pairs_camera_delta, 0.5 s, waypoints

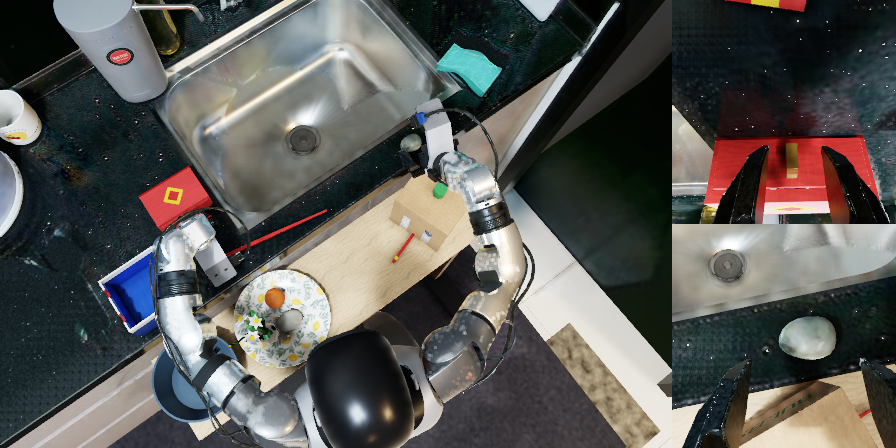R 162 -151 1114, -30 -40 87, 91 -39 13, 67. L -278 2 1092, -28 -8 96, -82 53 -20, 32. Camera 1070, 0 -30 -95

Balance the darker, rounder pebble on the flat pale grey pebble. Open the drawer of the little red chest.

R: position x=+1 y=-7 z=-6 rotation rx=+1.7 ry=-0.1 rz=+0.5 | L: position x=-1 y=-7 z=-8 rotation rx=+1.8 ry=-0.1 rz=-0.6 grip=-1
